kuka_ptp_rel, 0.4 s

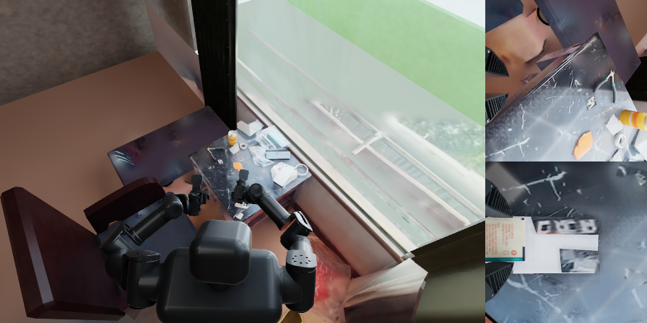R joints -44 -14 53 -70 -112 40 -75, 487 -57 39, 20 -3 -98, -16 -99 -1, 50. L joints -28 42 -44 -113 91 39 65, 490 149 133, 64 -3 -77, -5 -100 0, 19. Camera -100 -40 1354, 54 -1 -84, 2 -100 3

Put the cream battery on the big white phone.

R: PTP_REL {A1 -0.46, A2 0.34, A3 2.70, A4 0.48, A5 -0.22, A6 -3.20, A7 0.83}
R: GRIP(38.8)
L: GRIP(18.7)
